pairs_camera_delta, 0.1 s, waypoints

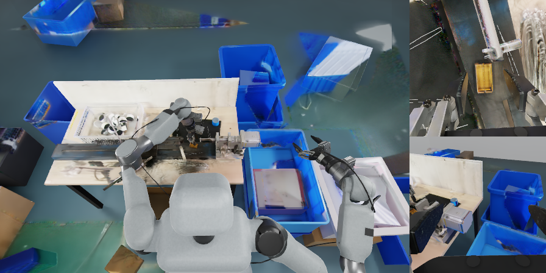R 445 14 1037, -38 -58 72, 92 -33 22, 100. L -57 29 1385, 17 59 79, -23 81 -55, 45. Camera 1263, -3 -56 -83

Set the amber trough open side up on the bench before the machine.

L: position x=-2 y=+21 z=+34 rotation rx=+0.3 ry=+0.1 rz=-0.1 grip=-1
